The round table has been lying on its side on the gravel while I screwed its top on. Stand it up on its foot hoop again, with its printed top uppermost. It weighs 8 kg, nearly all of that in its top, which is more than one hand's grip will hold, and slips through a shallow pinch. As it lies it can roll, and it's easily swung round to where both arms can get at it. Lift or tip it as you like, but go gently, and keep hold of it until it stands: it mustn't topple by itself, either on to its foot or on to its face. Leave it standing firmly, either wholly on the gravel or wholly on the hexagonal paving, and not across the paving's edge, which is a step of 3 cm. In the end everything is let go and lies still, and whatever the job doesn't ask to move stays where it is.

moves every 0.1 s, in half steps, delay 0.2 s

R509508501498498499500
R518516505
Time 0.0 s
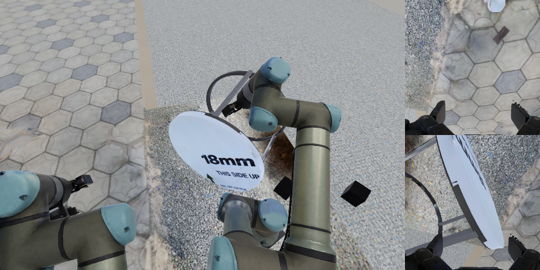C551 R532650404476588540415502447088 L397652318472588539416498446088

R525522506497498498500
R523520505497498498500
R521520504495496497500
R524522503495496497500
R524524503494498498500
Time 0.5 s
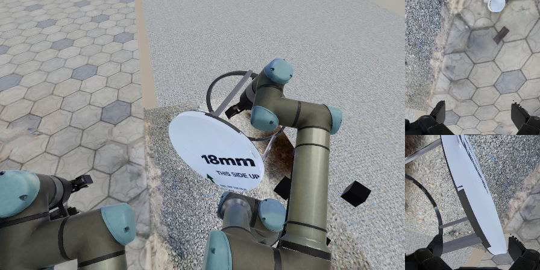C551 R536654404477590538417502445088 L397652318472588539416498446088

R527524503496498500500
R525524502496498500500
R527522503497496498500
R524522503497496498500
R519518503
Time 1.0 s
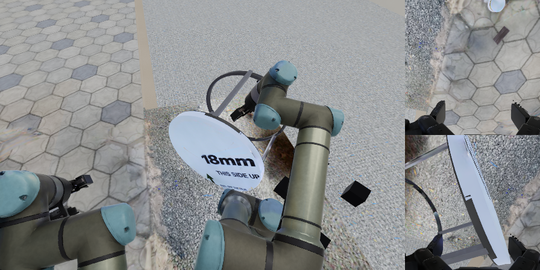C551 R542659405477591534418501443088 L397652318472588539416498446088

R519520500496498500500
R522520499496498500500
R526522500496496500500
R526522500496496500500
R523522501496496500500
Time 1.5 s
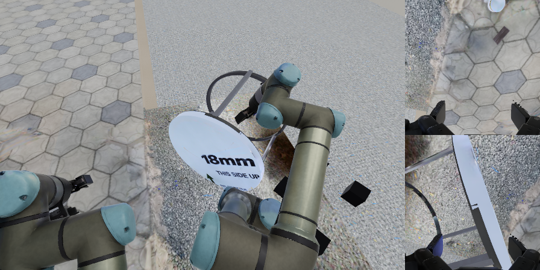C551 R547663405477592532419500441088 L397652318472588539416498446088

R523524501496496500500
R524524499496496500500
R520518498
R520518498497498501500
R520520498497496501500
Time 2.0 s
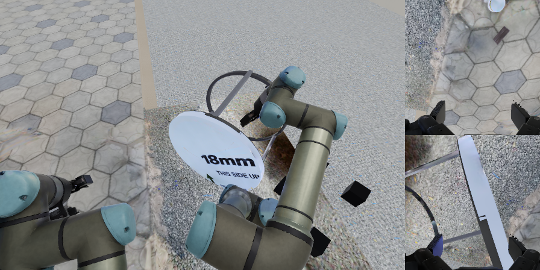C551 R552668405477593528421499439088 L397652318472588539416498446088

R525524497496496502500
R524524496496496502500
R524524496496496502500
R524524496
R524522496496496502500
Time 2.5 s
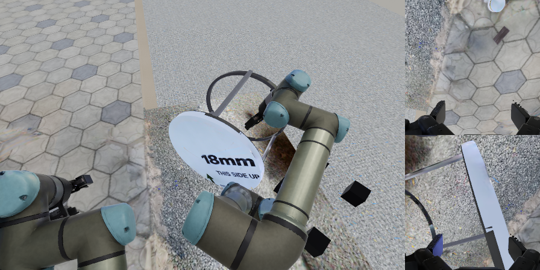C551 R557672404475593525423496437088 L397652318472588539416498446088

R519518496
R518518497496496502500
R519520496
R523522493496496502500
R524524492498496503500
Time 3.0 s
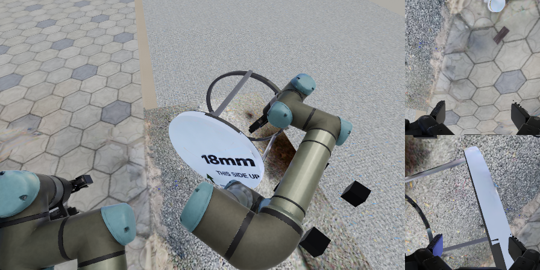C551 R561677404473594522425494435088 L397652318472588539416498446088

R523522493498494503500
R523524493498496503500
R521522492496496502500
R519518493
R516518493498496503500
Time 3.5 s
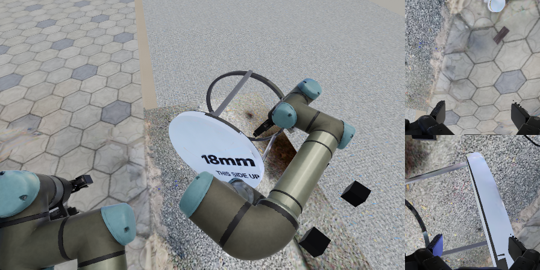C551 R567682402470593520427491432088 L397652318472588539416498446088

R519520493500496504500
R521524489498496506500
R521524489500496504500
R521524489498496506500
R523524491500496504500
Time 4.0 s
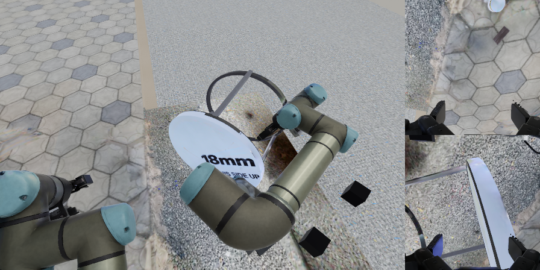C551 R571687400467593517430488430088 L397652318472588539416498446088

R523524491498496506500
R516520493
R515520491500496504500
R515520488501496506500
R519524486500496507500
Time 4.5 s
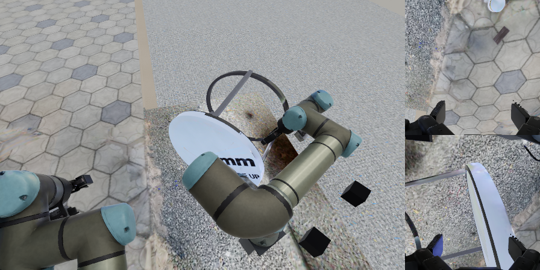C551 R575691398463592516432485428088 L397652318472588539416498446088

R517524487500496507500
R519524488501496506500
R519524488501496506500
R519524488500496507500
R514518490501496506500
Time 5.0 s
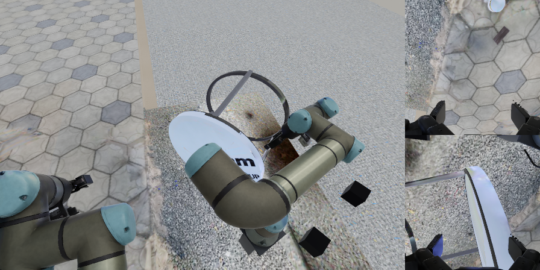C551 R580697395458589516435482426088 L397652318472588539416498446088

R513520487503496507500
R513522487503498507500
R516526486504498509500
R516524486505496508500
R514524485505496508500
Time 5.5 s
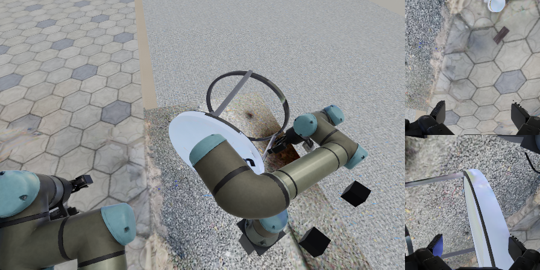C551 R583701392453587516438481424088 L397652318472588539416498446088

R514524485505496508500
R514526485504496509500
R512520489503496507500
R510520488505498508500
R509522486507498507500
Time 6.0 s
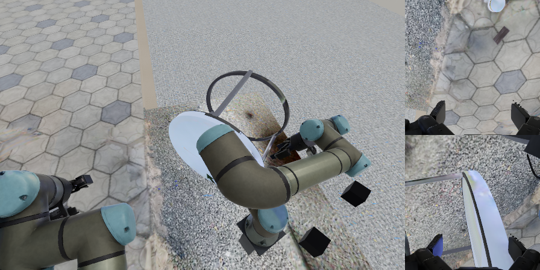C551 R586707389447583517442479421088 L397652318472588539416498446088

R510526485510498511500
R510526485508498510500
R511526486508498510500
R510528485508498510500
R509524486509498508500
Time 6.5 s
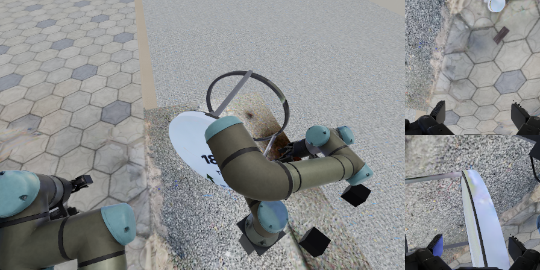C551 R588712386442578521444480419088 L397652318472588539416498446088

R507524485509498508500
R506526487511498509500
R506530487512498510500
R506530487512500510500
R504528486512500510500
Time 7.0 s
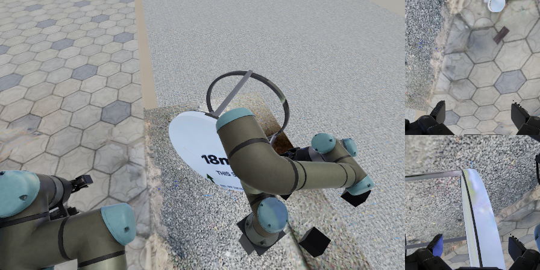C551 R590718383436572526447483417088 L397652318472588539416498446088

R502522489509500508500
R501524491512500507500
R497526493512500507500
R498532492515500510500
R497530493514500509500
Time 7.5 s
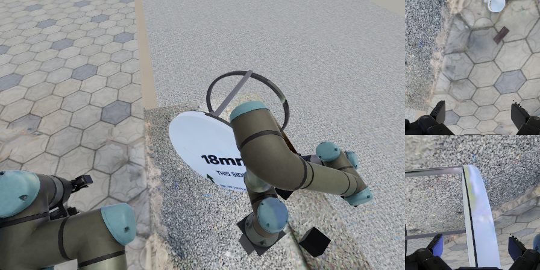C551 R590724380431565533448487416088 L397652318472588539416498446088

R498532492515502510500
R499520494508502505500
R495520497508502505500
R491520499508500503500
R488526500510502506500
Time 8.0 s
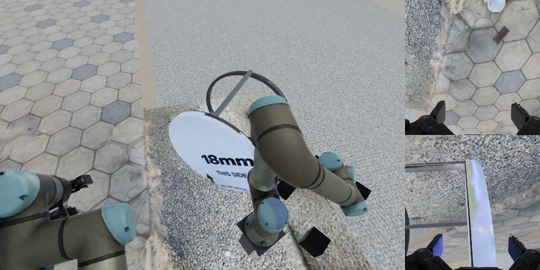C551 R589729379428558539448492415088 L397652318472588539416498446088

R490524501510502506500
R490522501508502505500
R491520499508500505500
R493518500507500504500
R494516498507502504500
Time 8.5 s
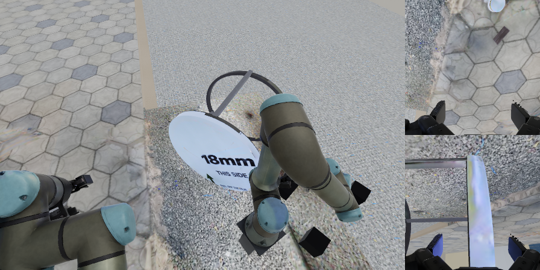C551 R587735379426551544447496415088 L397652318472588539416498446088

R493514500505502503500
R496510500
R496508502
R494508501502500501500
R494510501
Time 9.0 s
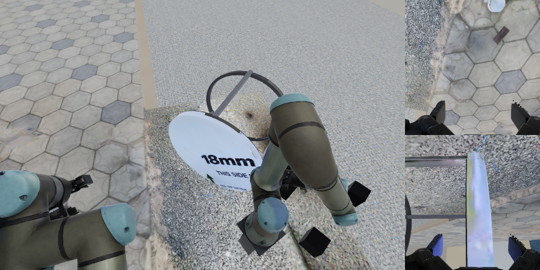C551 R585737379425548546447497415088 L397652318472588539416498446088

R494508501503500502500
R494508501
R494506501
R494506501502500501500
R497506501
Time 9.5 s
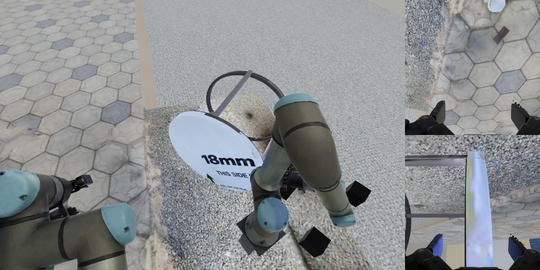C551 R584739379425546546447498415088 L397652318472588539416498446088

R497506501
R497506501501502503500
R497504501
R497504501
R497504501
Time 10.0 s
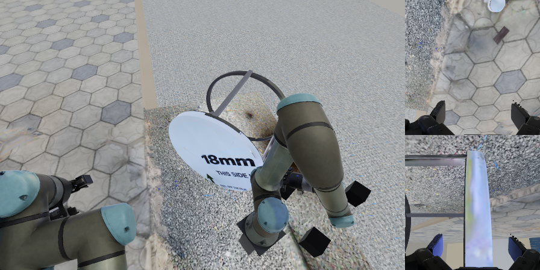C551 R583740379424545547446498416088 L397652318472588539416498446088

R496504502
R496504502
R497506501502500501500
R496506500
R497504501
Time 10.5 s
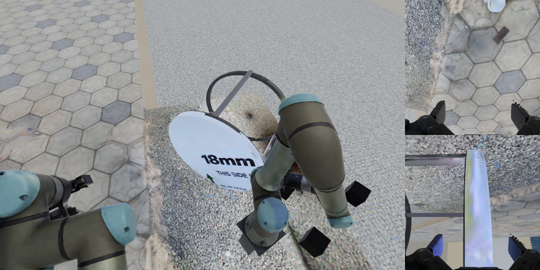C551 R583741380424544548446498416088 L397652318472588539416498446088

hold
hold
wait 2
R493504503
R485506505502498501500
R480506509
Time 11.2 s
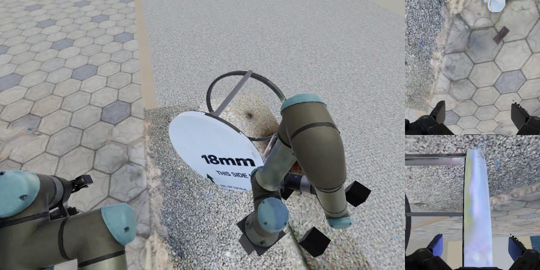C551 R582741380424544548446498416088 L397652318472588539416498446088

R481504507
R490502505
R490502505500500500488
R490502505500500500489
R487504506500498500489
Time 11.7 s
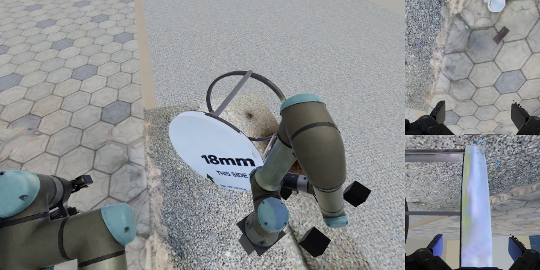C551 R579742381423543548447499415087 L397652318472588539416498446088

R488504504
R490504505
R491502504
R491502504
R493502503
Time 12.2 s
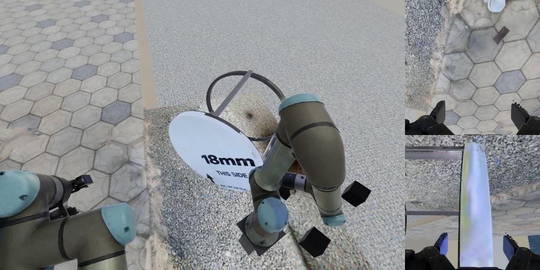C551 R576743382423543547448499415076 L397652318472588539416498446088

R494502501502500501491
R494502501501500503491
R494502501501500503492
R493502503
R493500503
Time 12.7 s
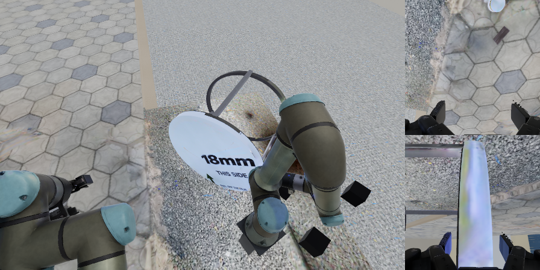C551 R575744383423542547448498415067 L397652318472588539416498446088

R493500503
R496502502
R494502501
R494502501
R494500501500498500493
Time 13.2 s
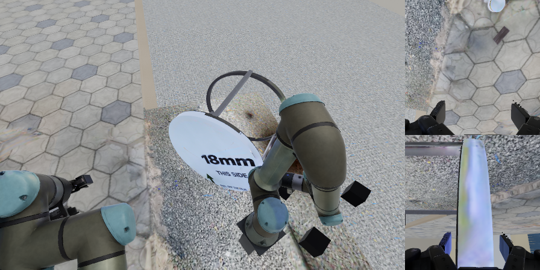C551 R574744383422542547448498415068 L397652318472588539416498446088

R496502502500498500493
R496502502500500500493
R498502503
R496500502
hold
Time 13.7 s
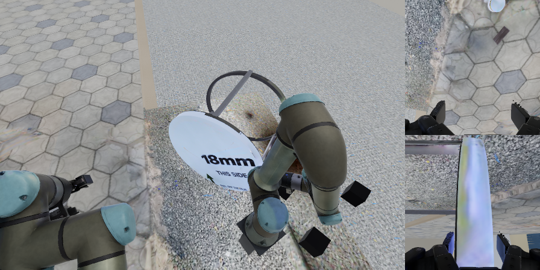C551 R573744384422542547448498415061 L397652318472588539416498446088

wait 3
R500500500500498500493
R502500501500498500493
R502500501500500500490
hold
R502500501500500500492
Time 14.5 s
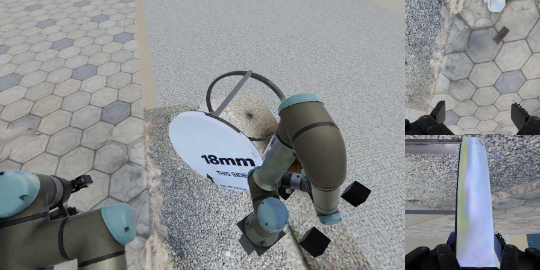C551 R573744384422542546448498414052 L397652318472588539416498446088

R502500501500500500495
hold
hold
hold
hold
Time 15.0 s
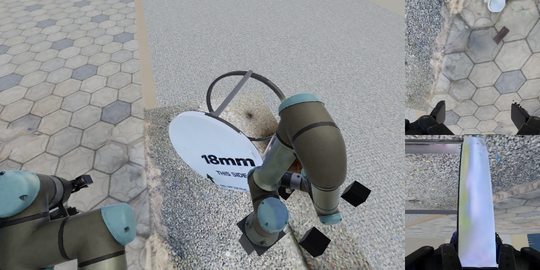C551 R573744384422542547448498415046 L397652318472588539416498446088

hold
hold
hold
hold
R500500500500500500460
R500500500500500500460
R500500500500500500460
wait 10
R498500499
R497498501
R496496502499500497490
R492494505
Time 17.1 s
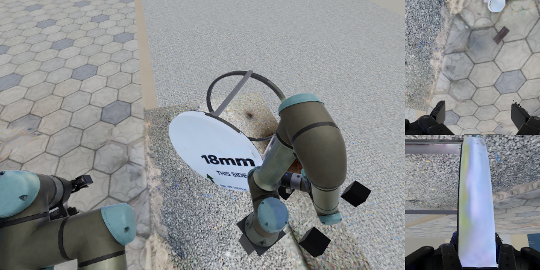C551 R573744384422542547448498415046 L397652318472588539416498446088

R489492507499500497490
R487492509499500497490
R485490509498500496490
R486488510
R480486516497500493490
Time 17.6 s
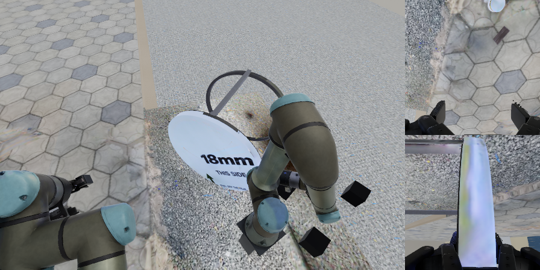C551 R571743385423544546448499415046 L397652318472588539416498446088

R475478517495500492490
R486488510497500493490
R484484514497500493490
R478482519497502493490
R471474524495500490490
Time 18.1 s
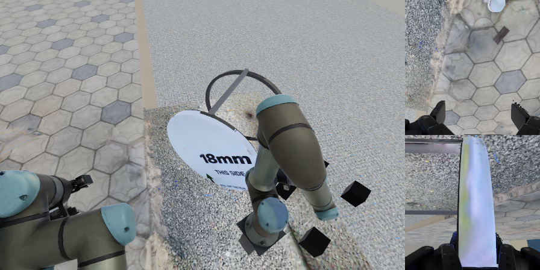C551 R569742386424546545448498414046 L397652318472588539416498446088

R488490511497500493490
R487488513
R478482519496500491490
R477478521496500491490
R500500500500500500490
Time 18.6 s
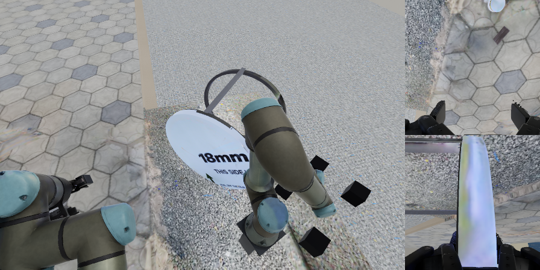C551 R566739387425548545448498415046 L397652318472588539416498446088

R500500500500500500490
R510510492
R513510491
R510506492
R501496498
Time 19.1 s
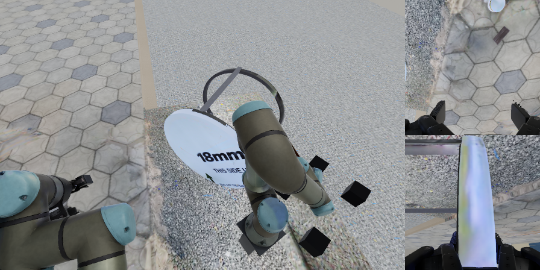C551 R564738388425550544448498415046 L397652318472588539416498446088

R502498501
R501498503
R500498504
R501498503
R502492494
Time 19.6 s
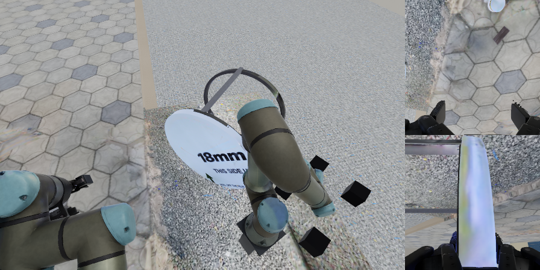C551 R564738388425550544448497414047 L397652318472588539416498446088

R502486485
R495488492
R502474485
R503480488
R504476486
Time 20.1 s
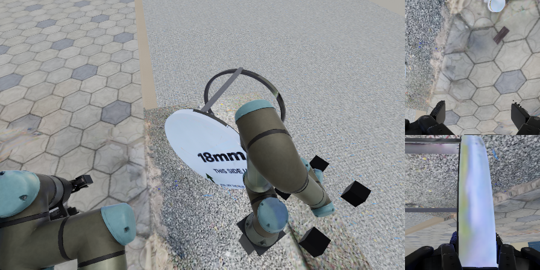C551 R563738388425549544448497414047 L397652318472588539416498446088

R506474487
R506474487
R507474485
R509474486
R509482489
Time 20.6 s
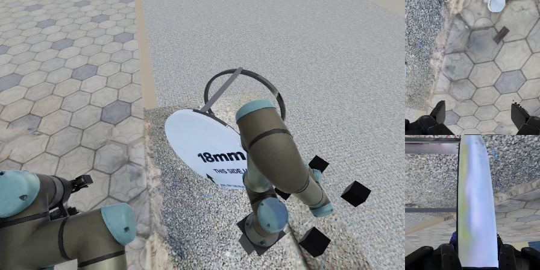C551 R562737388425549544448497415047 L397652318472588539416498446088

R510486492
R512482489
R514478490
R513482491
R517476487
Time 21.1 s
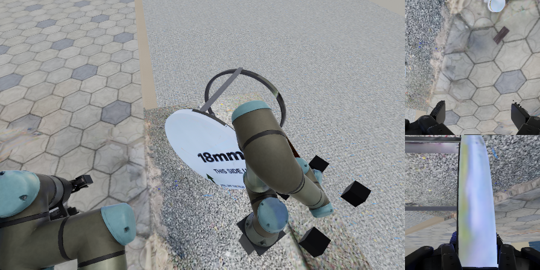C551 R562738388425549545447497415047 L397652318472588539416498446088

R517474487
R519472486
R520472484
R517476487
R521470482
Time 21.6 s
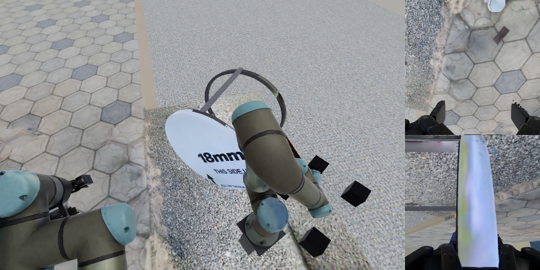C551 R561738388426549545447498415047 L397652318472588539416498446088

R517474485
R522466481
R517474485
R527460479500494500460
R528454478500494500460
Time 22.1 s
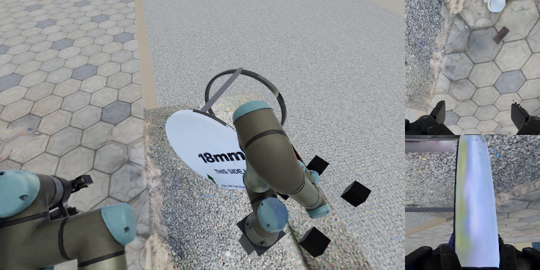C551 R561739389426550546446498416049 L397652318472588539416498446088

R524468484500494500460
R505492496500500500460
R510488495500498500460
R511484493
R513484494
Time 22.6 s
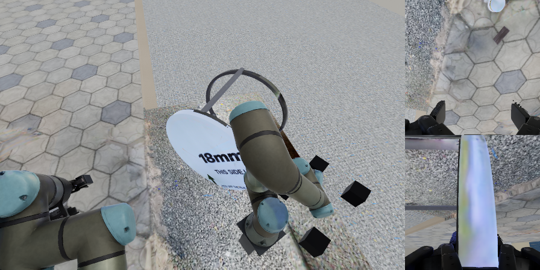C551 R562737387426549545447498415047 L397652318472588539416498446088

R504496500
R507492497
R509492501
R508494503
R507492500
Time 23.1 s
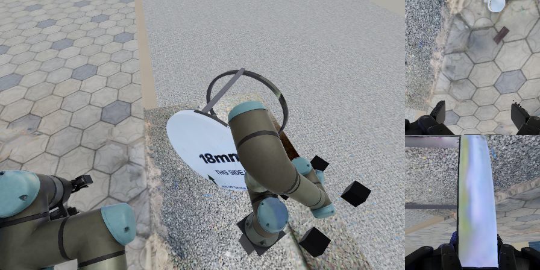C551 R563735386425550545448498415047 L397652318472588539416498446088

R506494502
R507490500
R509490501
R509494501
hold
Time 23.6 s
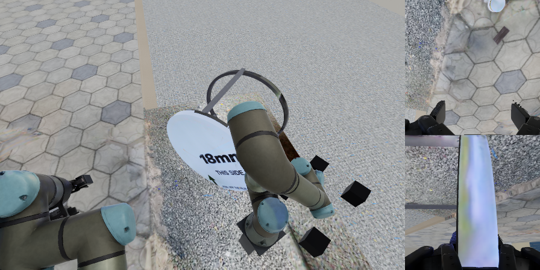C551 R563735386425549544448497414047 L397652318472588539416498446088

hold
hold
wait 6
R503498502500500500514
hold
R504498500500500500509
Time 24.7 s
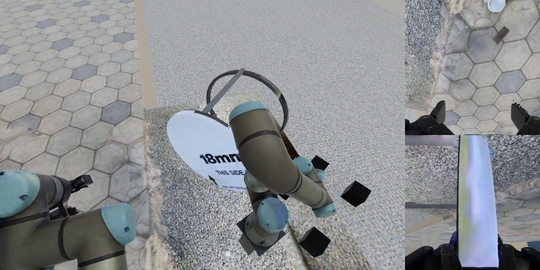C551 R563735386425549544449497414047 L397652318472588539416498446088

hold
R501500498504496498510
R500500500507492497515
R507498497502490489528
R515496495496492483516
